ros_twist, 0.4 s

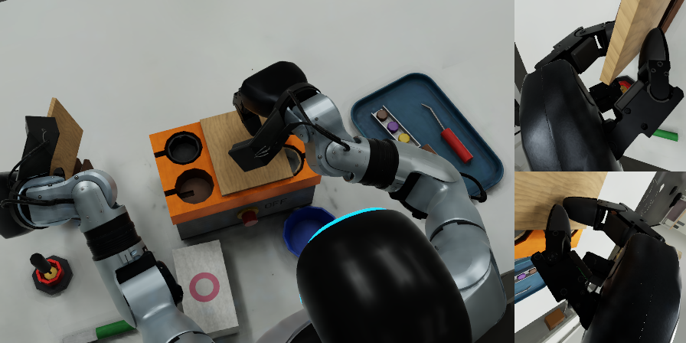R 342 -46 138, -1 -2 -100, 92 39 -1, 0, tips 14 85 126, 15 87 126, -36 41 63. L 397 254 123, 39 -50 -77, -55 -80 24, 7, tips 6 -82 126, 7 -91 126, -41 -45 60. Camera -69 135 950, 40 -17 -90, -39 -92 0

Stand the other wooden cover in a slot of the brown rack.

right_twist: {linear: {x: 0.000, y: 0.000, z: 0.000}, angular: {x: 0.00, y: 0.00, z: 0.00}}
right_gripper: {position: 0.000}
right_thumb: {thumb_x: 0.000, thumb_y: 0.000, thumb_z: 0.000}
right_index: {index_x: 0.000, index_y: 0.000, index_z: 0.000}
right_middle: {middle_x: 0.000, middle_y: 0.000, middle_z: 0.000}
left_twist: {linear: {x: -0.002, y: -0.003, z: -0.042}, angular: {x: 0.00, y: 0.04, z: 0.00}}
left_gripper: {position: 0.000}
left_thumb: {thumb_x: 0.000, thumb_y: 0.000, thumb_z: 0.000}
left_index: {index_x: 0.000, index_y: 0.000, index_z: 0.000}
left_middle: {middle_x: 0.000, middle_y: 0.000, middle_z: 0.000}
